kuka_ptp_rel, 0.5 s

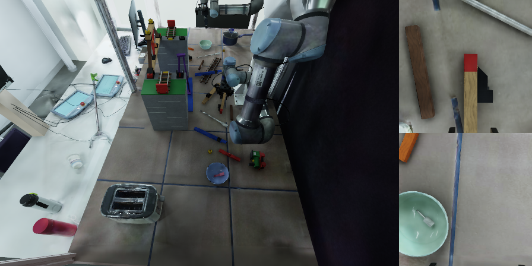R joints 89 -100 97 -97 133 -9, 392 -843 171, -14 -1 -99, 8 -100 0, 88. L joints -13 -116 -116 -84 -98 -161, 231 127 84, 0 -1 -100, 98 -18 0, 42. Camera 384 1118 1019, 2 -57 -82, -100 -5 1

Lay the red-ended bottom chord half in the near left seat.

R: GRIP(87.8)
L: PTP_REL {A1 0.28, A2 0.98, A3 3.05, A4 -4.06, A5 0.20, A6 -0.20}
L: GRIP(42.3)
